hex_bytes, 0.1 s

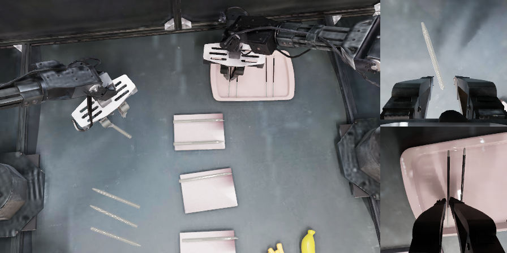R 97 923 457, 0 100 0, 99 0 -10, 2. L -195 876 320, 2 100 2, 76 -2 65, 28. Camera 937, -1 95 32, 100 1 0

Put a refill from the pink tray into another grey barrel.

800800800800800800FFF81A7F880B8027FF7C78B8
